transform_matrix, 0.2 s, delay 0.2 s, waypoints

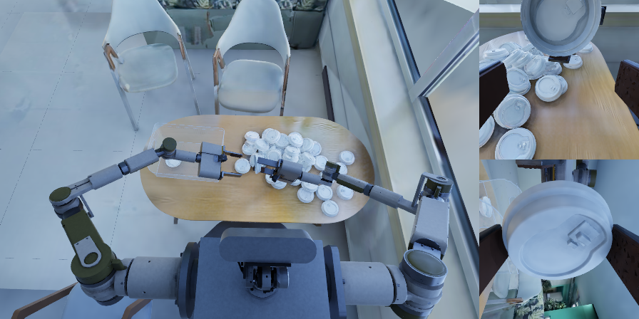R 453 -20 235, 19 97 16, -4 -16 99, 76. L 453 64 223, 0 -93 -36, -100 0 0, 84. Camera -18 35 1268, 43 2 -90, 3 -100 -1
right matrix: -0.982 -0.035 0.187 0.453 0.190 -0.160 0.969 -0.020 -0.004 0.986 0.164 0.235; gripper: 0.076
left matrix: 0.001 -1.000 0.001 0.453 -0.357 -0.001 -0.934 0.064 0.934 0.001 -0.357 0.223; gripper: 0.084

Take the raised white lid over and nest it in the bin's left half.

right matrix: -0.962 -0.038 0.270 0.450 0.263 -0.396 0.880 -0.012 0.074 0.917 0.391 0.252; gripper: 0.036
left matrix: -0.008 -1.000 0.003 0.451 -0.368 0.000 -0.930 0.048 0.930 -0.008 -0.368 0.241
